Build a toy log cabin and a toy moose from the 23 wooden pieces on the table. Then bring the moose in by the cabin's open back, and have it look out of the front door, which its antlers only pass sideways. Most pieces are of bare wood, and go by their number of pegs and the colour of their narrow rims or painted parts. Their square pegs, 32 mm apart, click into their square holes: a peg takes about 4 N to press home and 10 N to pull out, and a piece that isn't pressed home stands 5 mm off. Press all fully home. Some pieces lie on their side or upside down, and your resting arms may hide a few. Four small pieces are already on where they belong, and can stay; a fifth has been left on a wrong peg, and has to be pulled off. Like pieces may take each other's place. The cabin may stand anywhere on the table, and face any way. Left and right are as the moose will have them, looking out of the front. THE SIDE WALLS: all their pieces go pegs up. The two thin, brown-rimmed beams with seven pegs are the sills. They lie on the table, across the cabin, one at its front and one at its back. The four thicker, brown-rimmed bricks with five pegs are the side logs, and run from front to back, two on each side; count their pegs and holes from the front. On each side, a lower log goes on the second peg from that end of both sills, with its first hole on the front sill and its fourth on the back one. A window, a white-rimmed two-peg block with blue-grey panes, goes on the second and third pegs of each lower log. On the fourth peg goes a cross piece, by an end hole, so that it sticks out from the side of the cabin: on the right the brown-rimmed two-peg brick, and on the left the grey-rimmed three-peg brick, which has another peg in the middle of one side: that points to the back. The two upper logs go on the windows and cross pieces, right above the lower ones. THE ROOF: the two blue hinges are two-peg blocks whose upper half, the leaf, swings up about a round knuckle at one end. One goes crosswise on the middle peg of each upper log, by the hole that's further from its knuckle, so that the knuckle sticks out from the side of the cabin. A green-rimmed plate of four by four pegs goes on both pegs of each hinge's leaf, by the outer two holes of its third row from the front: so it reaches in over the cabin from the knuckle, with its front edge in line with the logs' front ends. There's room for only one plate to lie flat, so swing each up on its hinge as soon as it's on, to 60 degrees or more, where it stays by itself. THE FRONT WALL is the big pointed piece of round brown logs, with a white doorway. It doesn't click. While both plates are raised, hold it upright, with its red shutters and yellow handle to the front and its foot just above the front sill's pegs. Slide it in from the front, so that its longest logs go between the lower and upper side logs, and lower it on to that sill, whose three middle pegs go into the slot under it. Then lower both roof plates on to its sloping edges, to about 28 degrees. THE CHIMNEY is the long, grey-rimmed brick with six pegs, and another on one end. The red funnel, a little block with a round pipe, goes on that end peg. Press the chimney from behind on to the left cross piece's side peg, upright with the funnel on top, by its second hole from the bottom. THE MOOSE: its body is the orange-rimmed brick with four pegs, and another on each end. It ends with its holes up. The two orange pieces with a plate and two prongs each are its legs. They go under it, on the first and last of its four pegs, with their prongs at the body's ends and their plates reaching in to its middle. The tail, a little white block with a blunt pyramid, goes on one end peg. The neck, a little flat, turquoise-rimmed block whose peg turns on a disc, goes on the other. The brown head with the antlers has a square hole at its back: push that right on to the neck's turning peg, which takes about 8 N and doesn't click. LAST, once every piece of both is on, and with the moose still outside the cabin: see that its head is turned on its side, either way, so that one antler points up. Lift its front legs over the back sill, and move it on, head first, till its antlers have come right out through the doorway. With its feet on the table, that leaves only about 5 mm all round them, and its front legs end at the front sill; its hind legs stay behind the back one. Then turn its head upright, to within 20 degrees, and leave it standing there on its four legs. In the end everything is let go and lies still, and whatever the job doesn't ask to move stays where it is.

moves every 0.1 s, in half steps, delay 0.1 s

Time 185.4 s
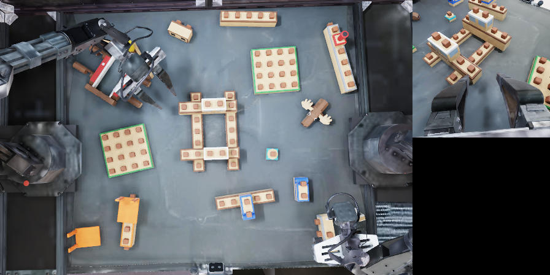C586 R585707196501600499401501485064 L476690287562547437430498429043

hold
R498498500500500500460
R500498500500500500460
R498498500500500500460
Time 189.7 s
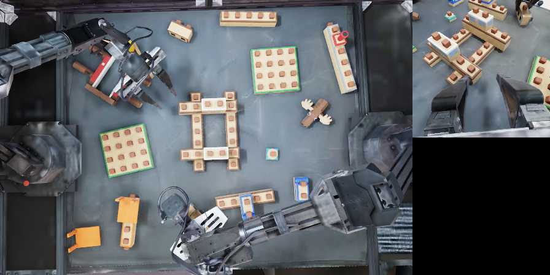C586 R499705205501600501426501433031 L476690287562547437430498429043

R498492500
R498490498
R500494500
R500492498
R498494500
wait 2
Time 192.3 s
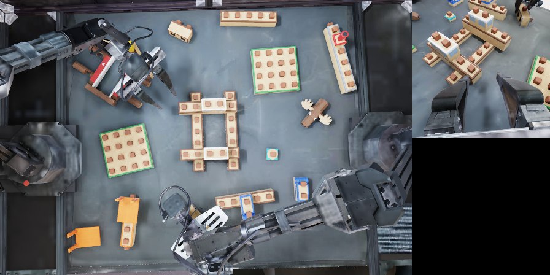C586 R499706205499600500426499433031 L476690287562547437430498429043

hold
R500502500500500498528 L504472494504504500500
R500502500500500498528 L509444486508508500500
R498502500500500500524 L516442455511510525500
R496502500500500500505 L522456425510512549500
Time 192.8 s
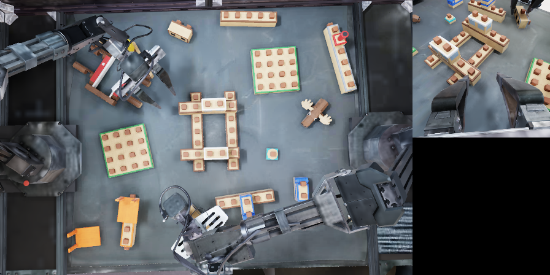C586 R499706205500600500425499433057 L476685285558552437429495430043

R500480498 L521484409513510565505
R500456498 L512504415515504569505
R536438492500480500500 L506514426523496567505
R569422479500462502500 L503518434527490563500
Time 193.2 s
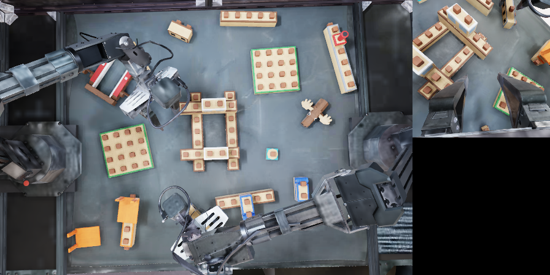C586 R501703206501600500428501431057 L478685269529574440437467429048

R608418469500444504500 L503520438535484558500
R634430461500432502500 L503520440539480554500
R644444465500426502500 L505516446548474546500
R645454477500426502500 L507514450552472541500
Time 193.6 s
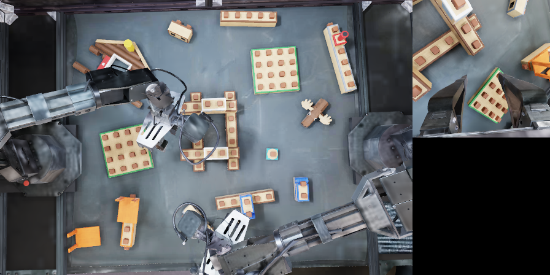C586 R520692202501600501459501409057 L476690258503591459464463414049

R643464491500426502500 L509510450555468529506
R642468497500428500500 L510510452559466523506
R638472505500428500500 L516508453560464509505
R638476511500426500500 L520504451562466501500
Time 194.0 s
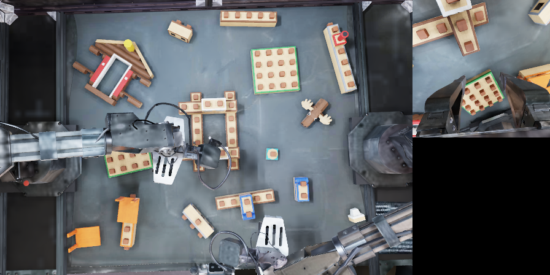C586 R544685201500600500503500400057 L476692249491599491492490401055

R633480521500426500500 L525502447561464489500
R631484527502428498500 L527496445559464479500
R619488528502434498500 L529492439556466467500
R609492530502438498500 L531490435552468459500
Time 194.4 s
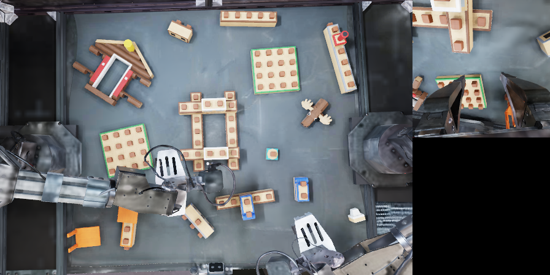C586 R565680205499600500546500411057 L478692239497597524520524405056

R587498530502450498500 L532486430545472448500
R571500526502460498500 L532482426541474442500
R555502523504470496500 L528482419531478433500
R545504518504474496500 L526480413525482431500
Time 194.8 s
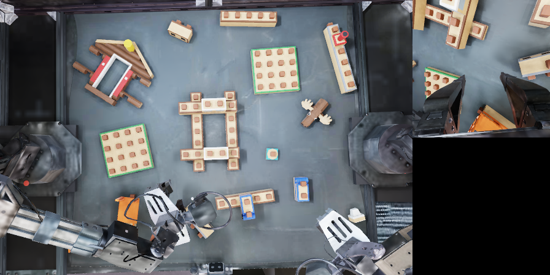C586 R576678210498600499568500427057 L482691226519585548550534420056

R532508510502484496500 L519484409520488427500
R520512505502492496500 L513488407516492427500
R512512503 L505502404510498426500
R510512501 L499514404506504426500
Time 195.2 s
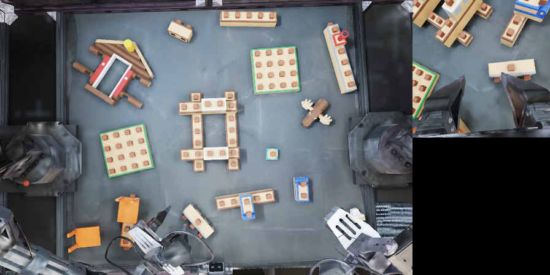C586 R579677211498600499572501431057 L484690210547567558570512429056

R510510501 L496544428507508446500
R510512501 L496562452510512464500
R508510498 L501560484511510485500
R504506498 L508550504510508497500
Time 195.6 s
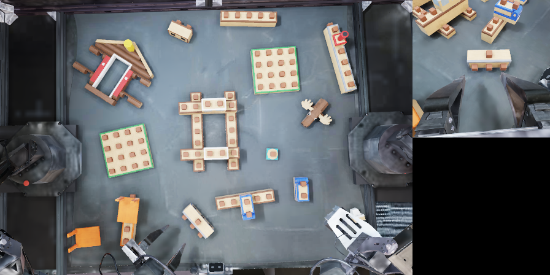C586 R580678211499600500573500431057 L482699201563551558569497428056

R502506498 L515532511506506500500
R500504500 L521522517
L517510515
L513504511
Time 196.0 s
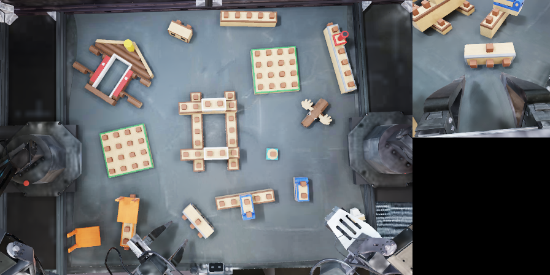C586 R580679211500600500573500432057 L484704203563551558568499427056

L506502502
L504500500
L506498500
L506500502
L504500500
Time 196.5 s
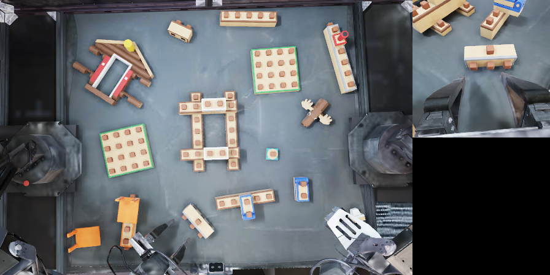C586 R580679211500600500573500432057 L485704203564551558568499426056

hold
hold
hold
L504504506
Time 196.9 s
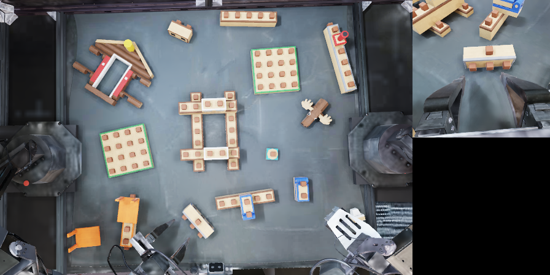C586 R580679211500600500573500432057 L485704203564550558567499426056

L508508508
L509508512
L507510510502500500500
L507508510
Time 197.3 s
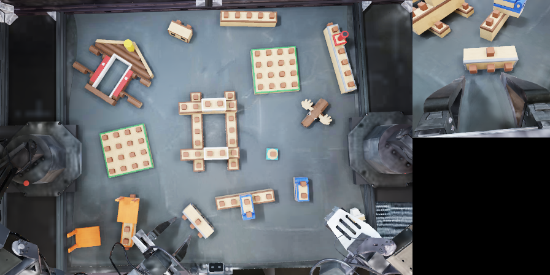C586 R580679211500600500573500432057 L487705205564550558567499426056

L506506506
L506502500
hold
hold
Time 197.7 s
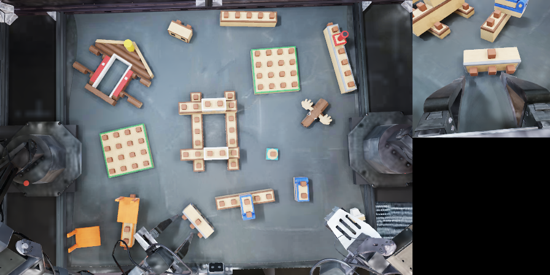C586 R580679211500600500573500432057 L487706206564549559567500426056

L502498496
L502498496
L502498494
L502498496
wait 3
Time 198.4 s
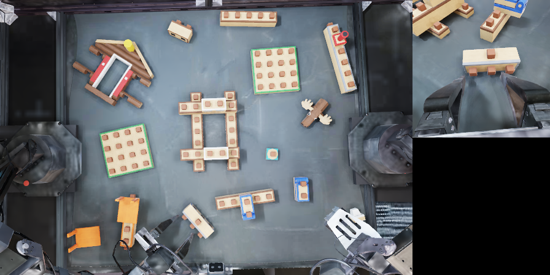C586 R580679211500600500573500432057 L488706205564550558567499426056

hold
L502504504
L506506508
L509508512
L509510516
L507510514
L505506510
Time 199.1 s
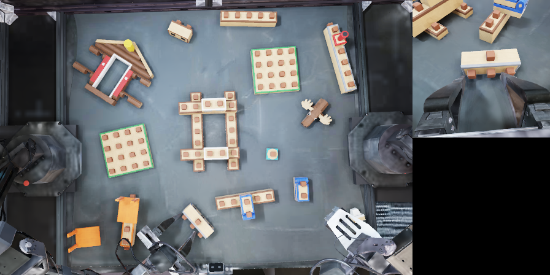C586 R580679211500600500573500432057 L489707207565550558567499426056

L502504506
L502502504
hold
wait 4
L500502502498502500460
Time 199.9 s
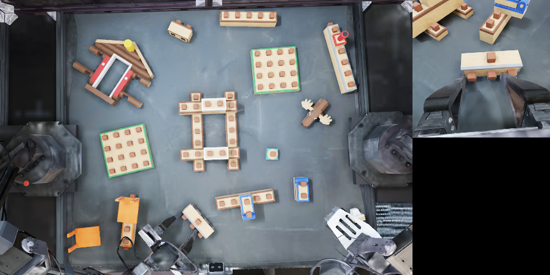C586 R580679211500600500573500432057 L490707207564550558567500426056

L498502500498502500460
L498502502500500500460
L496500502500500500460
L496502502500498500460
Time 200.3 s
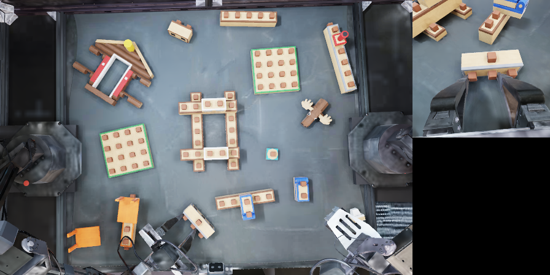C586 R580679211500600500573500432057 L490708207565549558567499425045

hold
hold
L498476500
L500452500498500500490
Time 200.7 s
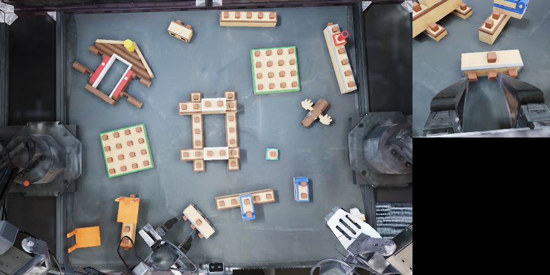C586 R580679211500600500573500432057 L490707207564550558567499426045

L509416514480488493490
L521390529465476486490
L525402555451462487490
L527424569444456491490
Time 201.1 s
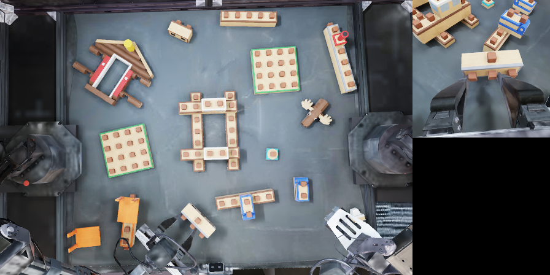C586 R580679211500600500573500432057 L491694212559557557576484437045

L526444573440452491490
L524452573440450491490
L523456569442450489490
L523456569442448489490
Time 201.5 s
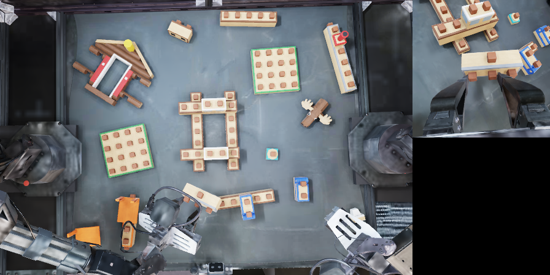C586 R580679211500600500573500432057 L494687226544574551590466473045

L523456569445446487490
L521456569447446485490
L518456571447444483490
L518454571449444483490
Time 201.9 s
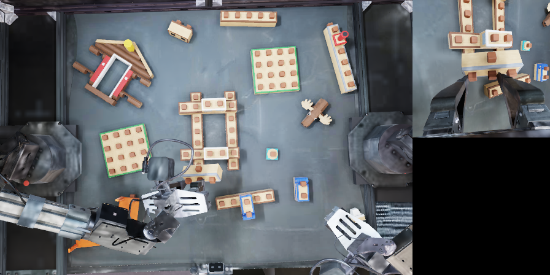C586 R580679211500600500573500432057 L495682240532587538590459518045

L516452571449444481490
L516452573451444482490
L514450573451444478490
L514450575451444478490
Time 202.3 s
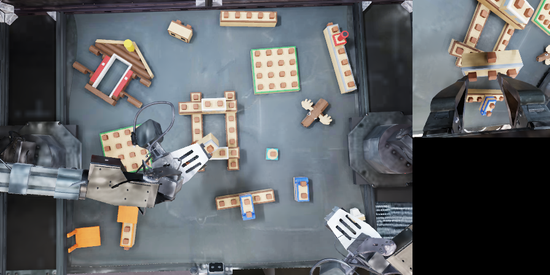C586 R580679211500600500573500432057 L495677253528594521572465559045

L514450577453444476490
L514450583455444474490
L512452585455442472490
L508458586455442470490
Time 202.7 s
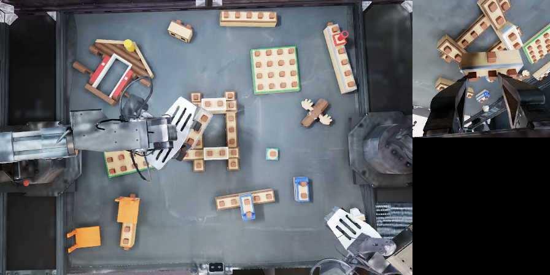C586 R580679211500600500573500432057 L495671268535594506542479589045

L501478594459440470490
L495498598461438472490
L494532580473450481490
L493554564483460487490
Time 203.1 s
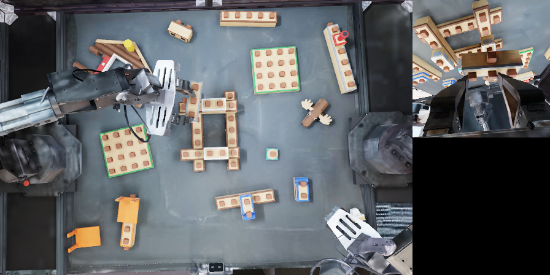C586 R580679211500600500573500432057 L493671285547588500505497600045

L498564534492478494490
L505564514496490496490
L506552504
L508542504
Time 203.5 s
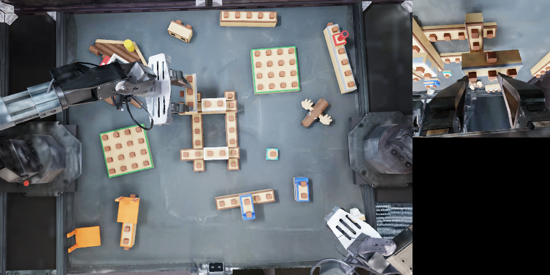C586 R580679211500600500573500432057 L492681288550587502495501600045

L506526504
L506514504
L506506504
L506504502
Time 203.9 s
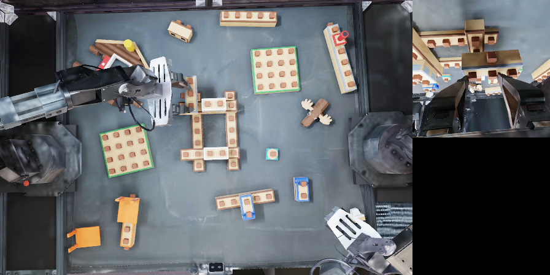C586 R580679211500600500573500432057 L492684288550587502495501600045

L506504504
L506502502
L506498504
L504496502
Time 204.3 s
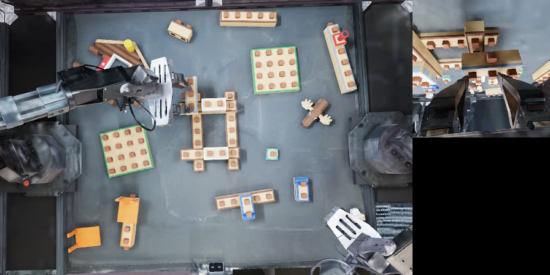C586 R580679211500600500573500432057 L493685288550587502495501600045

L504496502
L504496502
L502496502
L502496502
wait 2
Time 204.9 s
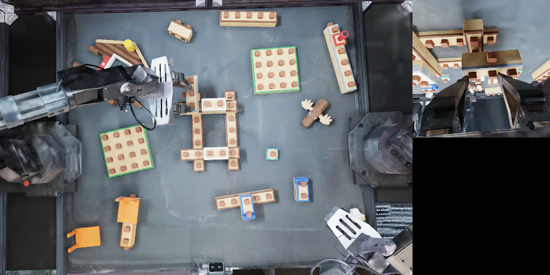C586 R580679211500600500573500432057 L493684289550587502495501600045

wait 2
L504502502502500500490
L508504504
L508506504504500500490
L506506500
L504504498
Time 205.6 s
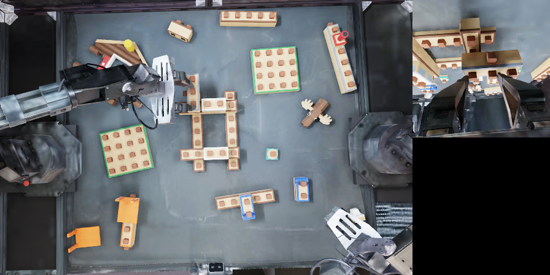C586 R580679211500600500573500432057 L494685290550586504495499600045

L502504496
L502504494
L502502496
L502502494
L500502494
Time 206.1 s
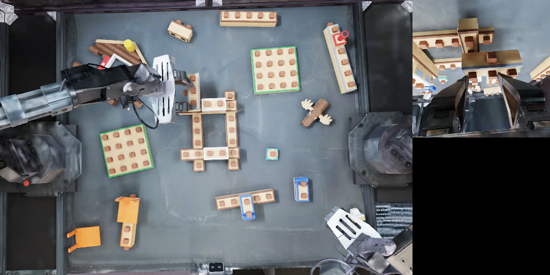C586 R580679211500600500573500432057 L494685290550586504495499600045

L502502494
hold
hold
hold
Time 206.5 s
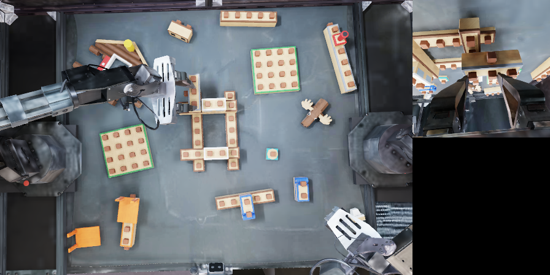C586 R580679211500600500573500432057 L494685290550586504495499600045

hold
L498502500
L498504500
L498508500
L498510500
L498514498
L498518500
L496514498
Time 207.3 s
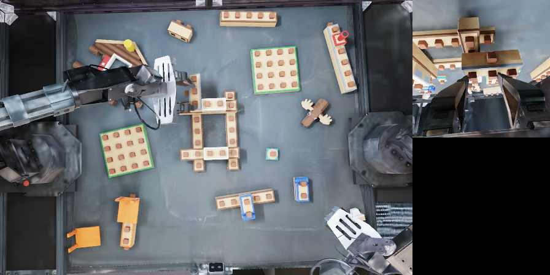C586 R580679211500600500573500432057 L495687290550586504494499600045

L496508498
L496504498
L496504498
L496506498
L496506498
L496504498
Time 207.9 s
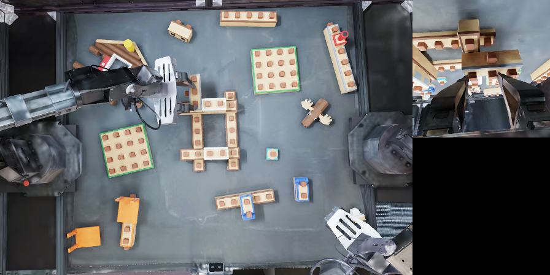C586 R580679211500600500573500432057 L495687290550586504494499600045

hold
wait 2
L498506500
L496512498498502502490
L494516498
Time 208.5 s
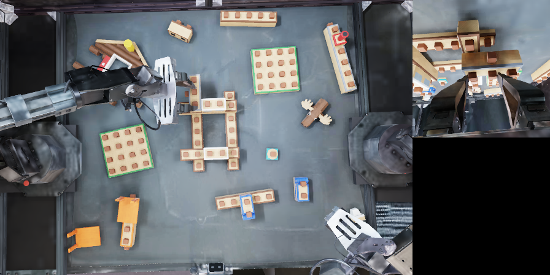C586 R580679211500600500573500432057 L495688290551586504495498600045

L492522498498500504490
L490528496498500506490
L490528494498502506490
L490524494498502506490
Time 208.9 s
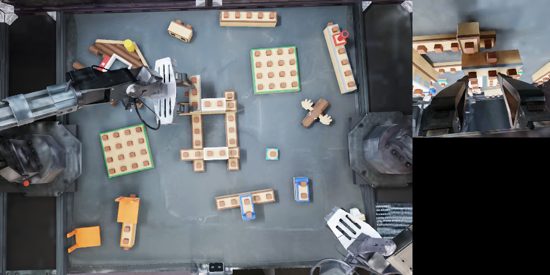C586 R580679211500600500573500432057 L495689290551586504495499600045

L492520496498502506490
L490522496500502506490
L492520496498502506490
L494512498500500504490
L498502500500500502490
L500498500
L502494500500500500490
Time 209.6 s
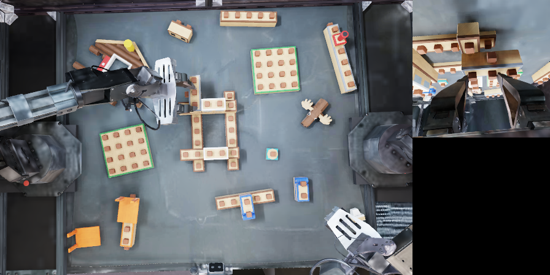C586 R580679211500600500573500432057 L494689290551586504495499600045

L502496500
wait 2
L502496498
hold
L502496500
L502496498
L502496500
hold
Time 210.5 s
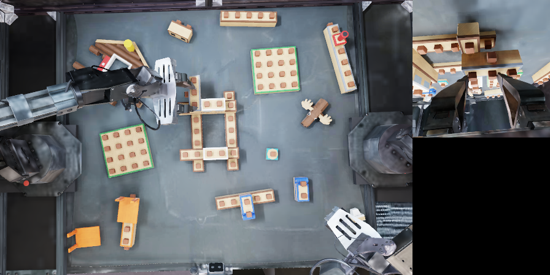C586 R580679211500600500573500432057 L494689290550586503495499600045

hold
L502496502
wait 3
L502496500500500498514
L500498500500498500509
L500498500500498500507
hold
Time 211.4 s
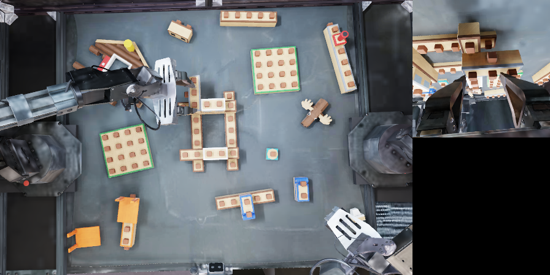C586 R580679211500600500573500432057 L494689290550587503495499600054

hold
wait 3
L490480501
L478460499
L478456507510520501500
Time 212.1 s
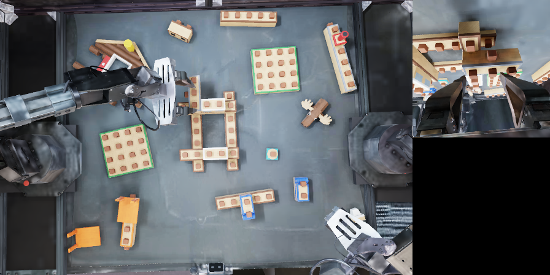C586 R580679211500600500573500432057 L493686289550586503495499600054

L479464515520540503500
L487476527528554507500
L488484533532558508500
L492494534534562508500
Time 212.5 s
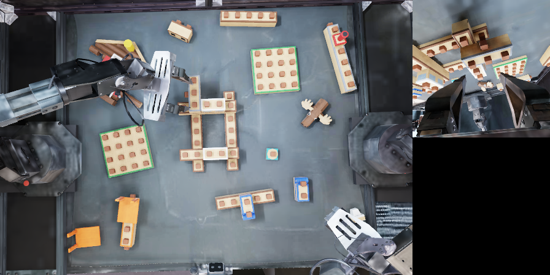C586 R580679211500600500573500432057 L491679291549587502526483595054

L492504536534562510500
L492508536531562512500
L490510538531564512500
L488512541529564511500
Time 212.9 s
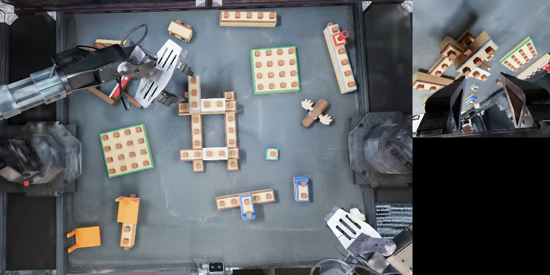C586 R580679211500600500573500432057 L491679295545589501562468571054

L488512543530564510500
L486512545530566510500
L486512547530566510500
L486514547528566509500
